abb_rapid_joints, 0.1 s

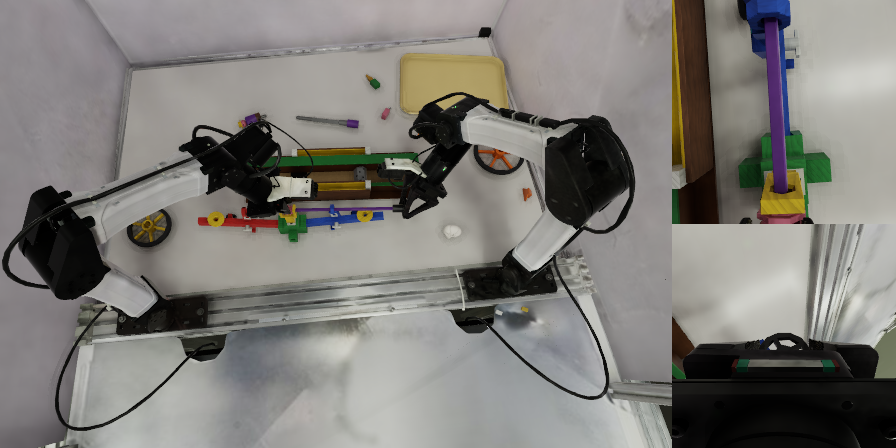R joints 29 99 65 -66 -43 -52, 174 -173 111, -45 53 -72, -83 5 56, 45. L joints -49 94 69 -47 18 46, 194 96 127, -4 -42 -91, -99 14 -2, 21. Camera -145 5 885, 36 -2 -93, -9 -100 -2
T_ROB_R: MoveAbsJ [29.0,99.2,64.7,-66.0,-43.1,-52.2], vmax, fine, tool0;
T_ROB_R: g_MoveTo 45.3;
T_ROB_L: MoveAbsJ [-49.4,94.0,69.2,-47.4,18.4,46.3], vmax, fine, tool0;
T_ROB_L: g_MoveTo 21.1;

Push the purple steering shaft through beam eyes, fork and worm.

T_ROB_R: MoveAbsJ [27.7,99.9,64.4,-67.6,-42.9,-54.6], vmax, fine, tool0;
T_ROB_R: g_MoveTo 0.6;
T_ROB_L: MoveAbsJ [-49.4,93.8,69.0,-46.8,18.3,46.1], vmax, fine, tool0;
T_ROB_L: g_MoveTo 15.8;
